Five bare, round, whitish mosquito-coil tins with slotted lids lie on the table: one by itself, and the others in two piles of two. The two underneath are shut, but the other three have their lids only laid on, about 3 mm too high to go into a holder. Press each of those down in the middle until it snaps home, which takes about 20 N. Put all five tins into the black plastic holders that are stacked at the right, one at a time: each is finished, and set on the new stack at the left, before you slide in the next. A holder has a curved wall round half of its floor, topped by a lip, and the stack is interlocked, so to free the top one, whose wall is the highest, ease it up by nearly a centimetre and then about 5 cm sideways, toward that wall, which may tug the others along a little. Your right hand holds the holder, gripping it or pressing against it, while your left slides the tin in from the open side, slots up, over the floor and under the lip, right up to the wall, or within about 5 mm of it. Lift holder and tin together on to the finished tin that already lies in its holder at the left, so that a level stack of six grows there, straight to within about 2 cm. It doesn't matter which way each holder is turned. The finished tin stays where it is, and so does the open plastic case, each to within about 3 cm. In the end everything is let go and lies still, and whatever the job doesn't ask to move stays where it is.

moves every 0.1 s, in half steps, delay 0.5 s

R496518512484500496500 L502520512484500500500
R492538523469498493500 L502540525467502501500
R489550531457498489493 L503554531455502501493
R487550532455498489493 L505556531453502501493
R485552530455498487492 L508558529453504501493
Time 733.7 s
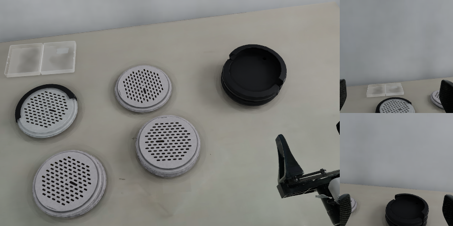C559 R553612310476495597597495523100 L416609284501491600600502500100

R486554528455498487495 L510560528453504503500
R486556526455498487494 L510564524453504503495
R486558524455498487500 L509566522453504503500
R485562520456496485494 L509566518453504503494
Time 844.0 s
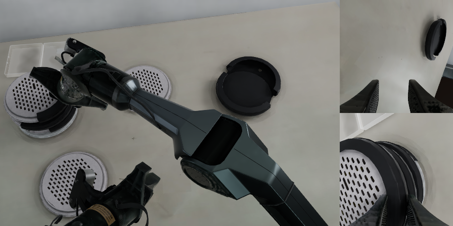C559 R435652352456583534584551483024 L488650299548563561538422550033

R503500492
R510490489
R512482490
R509470491
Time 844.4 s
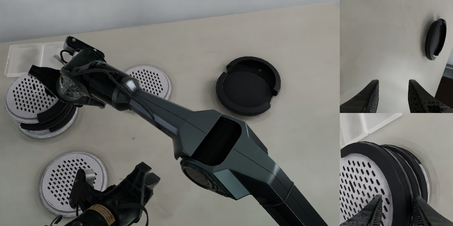C559 R434651353455581536583553484034 L488650299548563561538422550033

R507468493
R509470493
R509472493
R509472495
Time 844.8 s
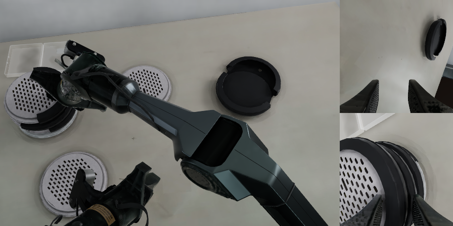C559 R435653351456582535584552484034 L488650299548563561538422550033

R507474495
R505478497
R504484499
R502488500
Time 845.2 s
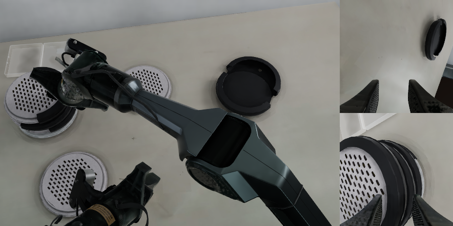C559 R437649350456582536584552484034 L488650299548563561538422550033

R502488500
R502488500
R502488500
R502490500
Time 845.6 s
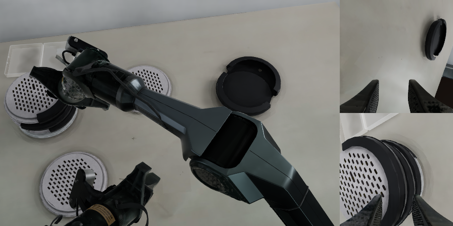C559 R437648350455582536584552484034 L488650299548563561538422550033

R500494500
hold
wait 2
R526506514494506497500 L485510508499500506500
R552512528491514495500 L469522517498500514500
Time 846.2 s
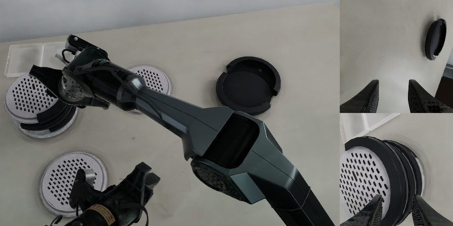C559 R438646350455582536583553484034 L488650299548563561538422550033

R549510526490512497500 L470522514498500514500
R562514530488516496500 L461528514495502517500
R572516529485518494500 L453536515490504523500
R580520531483522495500 L443542517490502527500
R563516524486518496500 L456538509491504521500
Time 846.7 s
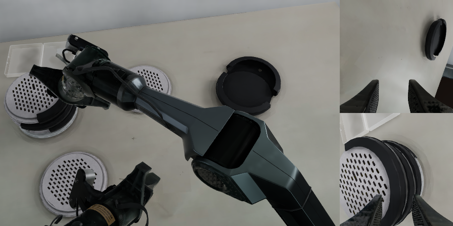C559 R439647350456582536584552483034 L487650300547563562538422550033

R568516521484520496500 L454534509491504521500
R572516517484522496500 L444536512489502521500
R584518519482524497500 L435538514486504524500
R568514517484520498500 L450534509487504520500
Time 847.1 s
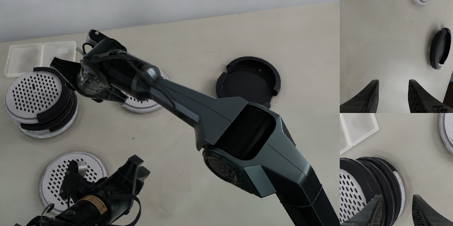C559 R450649356462586536583548472034 L480652304541568561546427551033

R569514515484520498500 L448530506487506520500
R573514511484522498500 L444528510487508520500
R585518511482526497500 L433528512485506520500
R569516509484522498500 L448524506488504514500
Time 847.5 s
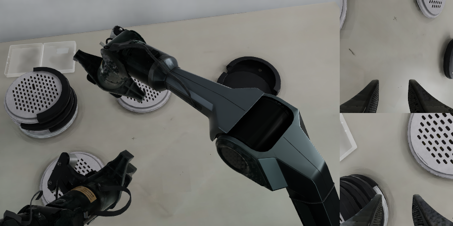C559 R462651359469589534581544461034 L472656307534573559552433553033

R570514507484522500500 L449520502488508514500
R574514503482524499500 L445518504488512514500
R587514503480528499500 L435518504486514514500
R568512502484522500500 L451514501489512508500
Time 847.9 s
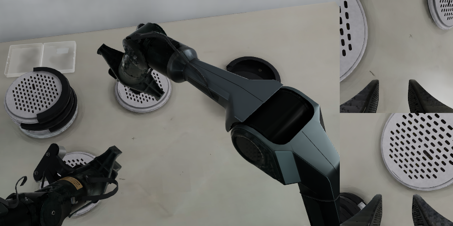C559 R475652363475591532576539448034 L463659310528580553561442555033

R571514499484524500500 L454512495487510504500
R576514495484524500500 L452512495487512504500
R586514495482528499500 L444514493485514504500
R565512496486522500500 L460510494490512502500
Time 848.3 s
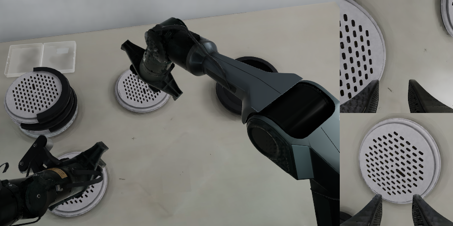C559 R485654364479593529570535438034 L454660311524584549568450553033

R566512492484524502500 L463512488488512498496
R571512489484526502500 L458516483486514498500
R583512486482530501500 L450518480484516496500
R590512483479534503500 L453520475483518493500
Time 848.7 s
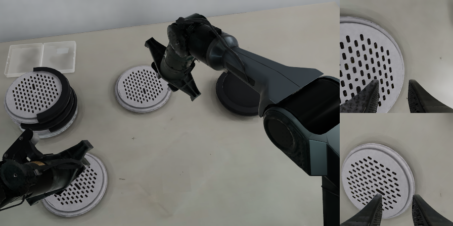C559 R498655365483595525562530427034 L446661312524587543573455552033

R590512479479534503500 L458520473485518490500
R585512477479534503500 L462518472486518488500
R583512474481534503500 L466512472490518484500
R582512470481534503500 L468508471493518479500
